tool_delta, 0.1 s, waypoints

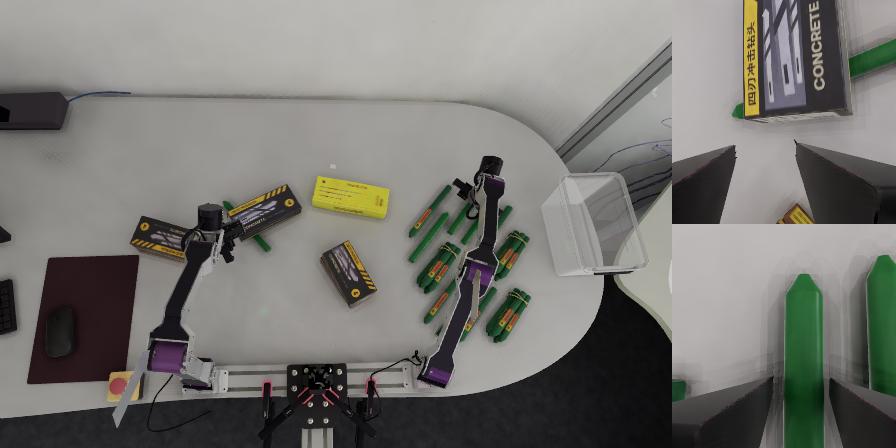R 497 1279 536, 18 96 22, 78 0 -63, 36. L -255 1189 414, -1 82 58, 38 54 -75, 38. Camera 1301, 5 94 33, 100 -5 0

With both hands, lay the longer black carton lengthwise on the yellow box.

R505496469500501500501 L500499500500500500499
